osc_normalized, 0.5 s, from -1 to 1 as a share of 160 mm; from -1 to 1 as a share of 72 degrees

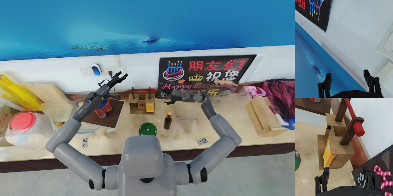R 564 -179 256, 39 80 -45, 90 -24 36, 72. L 633 132 478, 70 -71 9, 68 62 -39, 71. Camera -85 -13 1249, 55 -1 -83, -5 -100 -2

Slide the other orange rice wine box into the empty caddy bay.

[0.245, 0.394, 0.224, -0.182, -0.073, 0.035, -1.00, -0.168, 0.445, 0.064, -0.404, 0.216, 0.132, -0.99]
